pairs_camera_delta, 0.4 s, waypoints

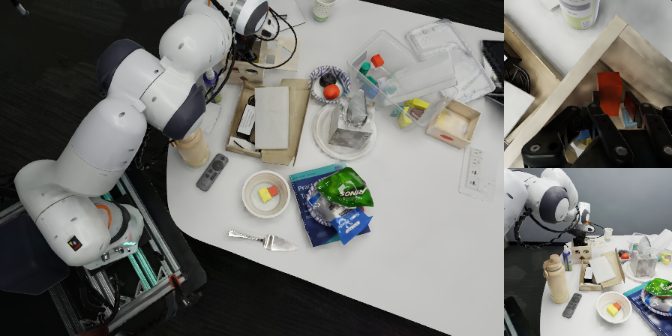R -47 -378 1153, -22 39 89, -53 -82 23, 36. Camera 1076, 0 -28 -96

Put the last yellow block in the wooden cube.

position x=+4 y=+0 z=+7 rotation rx=+0.9 ry=+1.4 rz=-0.8 grip=+8
